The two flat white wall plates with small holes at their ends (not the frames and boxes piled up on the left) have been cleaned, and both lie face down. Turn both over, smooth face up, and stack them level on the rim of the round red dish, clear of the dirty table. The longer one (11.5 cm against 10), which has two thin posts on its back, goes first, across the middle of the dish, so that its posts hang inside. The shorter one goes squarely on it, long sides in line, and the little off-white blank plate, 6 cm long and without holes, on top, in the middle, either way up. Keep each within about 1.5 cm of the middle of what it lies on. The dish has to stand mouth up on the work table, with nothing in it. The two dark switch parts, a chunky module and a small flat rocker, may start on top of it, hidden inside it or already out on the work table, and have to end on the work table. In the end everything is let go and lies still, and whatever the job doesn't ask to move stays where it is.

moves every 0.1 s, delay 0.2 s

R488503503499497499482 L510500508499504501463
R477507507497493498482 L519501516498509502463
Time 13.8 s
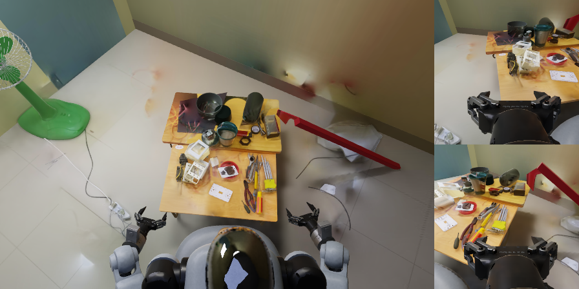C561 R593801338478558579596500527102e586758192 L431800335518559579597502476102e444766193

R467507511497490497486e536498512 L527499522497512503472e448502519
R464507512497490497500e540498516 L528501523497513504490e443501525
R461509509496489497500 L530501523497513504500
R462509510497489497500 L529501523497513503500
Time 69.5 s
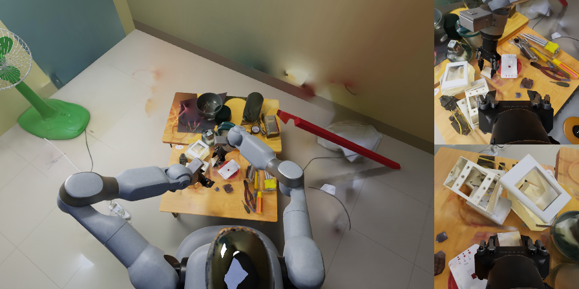C561 R496835409459591494489501599055e578736342 L493797371536586535567502426075e399679312

R517468485501508501490
R519480485501516501490
R511491487500510501490
R508494488500507502490
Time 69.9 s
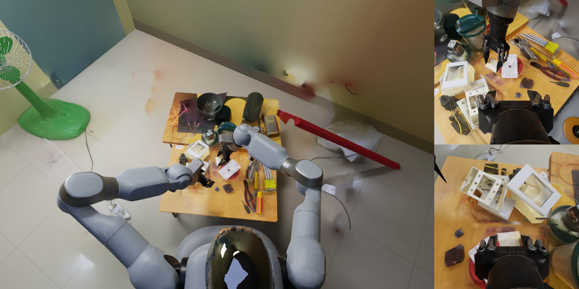C561 R504824404460591500502501600055e592732339 L493797371536586535567502426075e399679312

R510495491501509501490
R515496491501509501490
R509495491501507501490
R503495495501504501490
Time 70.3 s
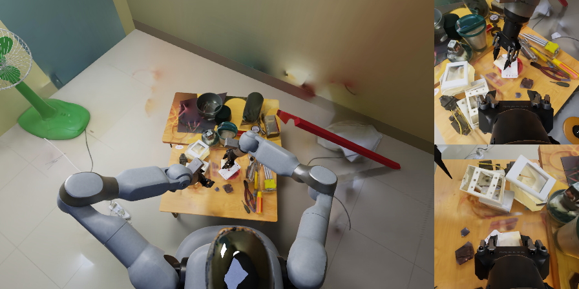C561 R510824400460591505514501599055e602733334 L493797371536586535567502426075e399679312

R502495496501503501490
R504496497501503501490e508483501
R508496499501503499490
R507495500501503500490
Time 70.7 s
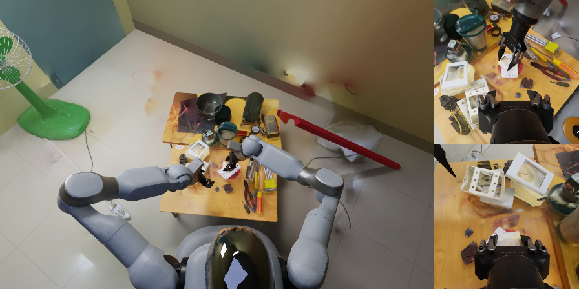C561 R511824397459591507520502598055e607732332 L493797371536586535567502426075e399679312

R505495499501503500490
R505496499501503500490e506485500
R504495499501502500490
R503495501
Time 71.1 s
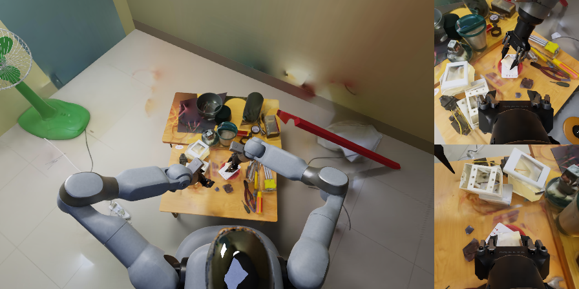C561 R514824396460591509526502597055e610728332 L493797371536586535567502426075e399679312

R500495501
R498495502
R498495502
R498495502
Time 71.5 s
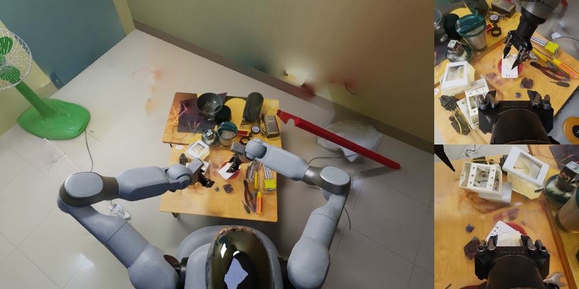C561 R515824396460591509526502596055e611726332 L493797371536586535567502426075e399679312

R498495502
R499496502
R499497502
hold
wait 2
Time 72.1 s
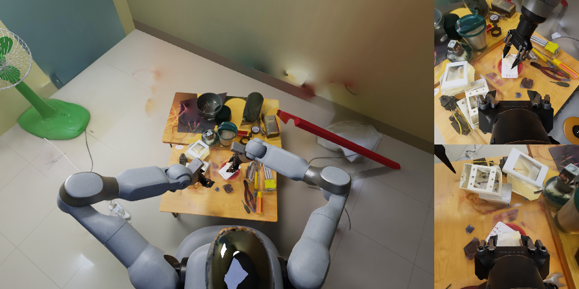C561 R515823396459591510526501596055e611726332 L493797371536586535567502426075e399679312

hold
R500506501
R500512502
R500516501
R501518499e493493506
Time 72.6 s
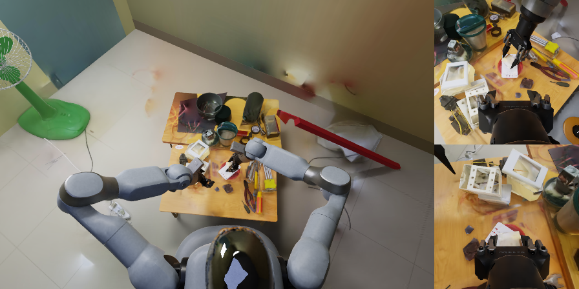C561 R514824397459591511526501597055e610725332 L493797371536586535567502426075e399679312

R501513498e494488507
R505508500
R503503502501500499514
R501502501500500499514
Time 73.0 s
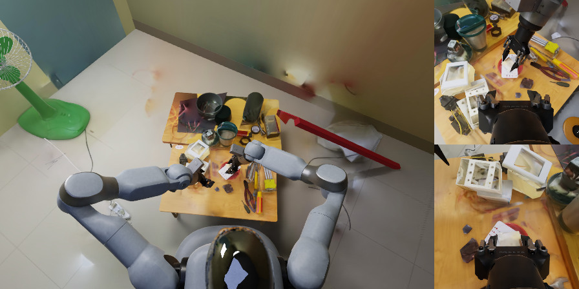C561 R514829397459591510526501597055e608724333 L493797371536586535567502426075e399679312

R500502499500500500513
R501501499500500500505
R501501499e499496501
R500502499
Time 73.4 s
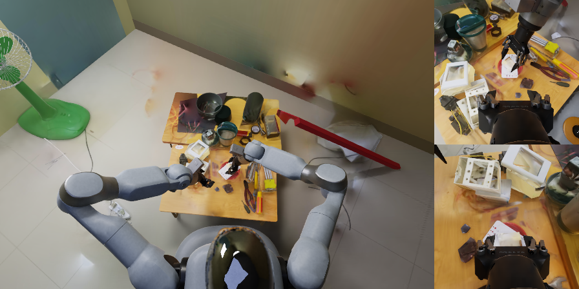C561 R515829397460591511526500596068e608724334 L493797371536586535567502426075e399679312

hold
hold
R503486499
R506472498
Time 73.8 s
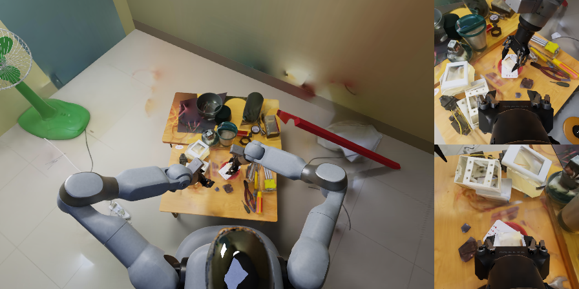C561 R515829397460591511526500597068e609722333 L493797371536586535567502426075e399679312

R516469494
R523475490e521471489
R528481487e522470487
R531484487
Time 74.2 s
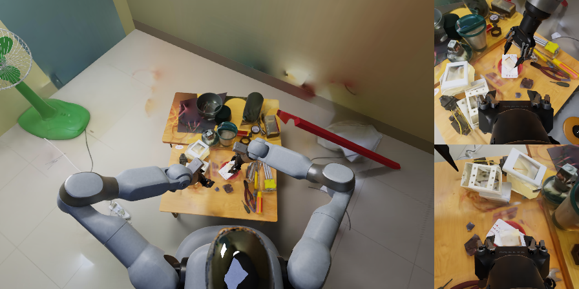C561 R520820394459591510527501596068e614717330 L493797371536586535567502426075e399679312

R532485485
R531487484
R529487485e520477481
R526488486e516476483
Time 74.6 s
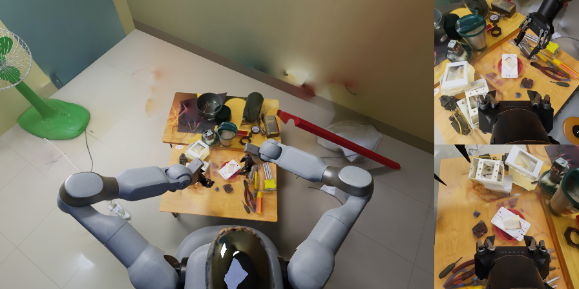C561 R532814389460591511526500596068e623708324 L493797371536586535567502426075e399679312

R525489489
R520491490
R512495494
R509496495e502486495
